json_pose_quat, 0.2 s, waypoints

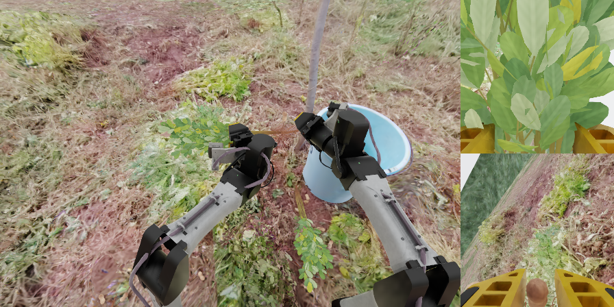R 461 -151 429, 93 34 -15, 11 -64 -76, 20. L 448 63 385, 92 37 -8, 8 -1 100, 48. Camera -106 78 876, 69 -1 -72, -2 -100 0
{"right": {"position": [0.461, -0.151, 0.429], "rotation": [0.376, -0.733, 0.197, -0.533], "gripper": 0.020}, "left": {"position": [0.448, 0.063, 0.385], "rotation": [0.370, 0.422, 0.600, 0.571], "gripper": 0.048}}

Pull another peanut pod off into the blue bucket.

{"right": {"rotation": [0.376, -0.732, 0.196, -0.534], "gripper": 0.013}, "left": {"rotation": [0.371, 0.421, 0.600, 0.571], "gripper": 0.012}}
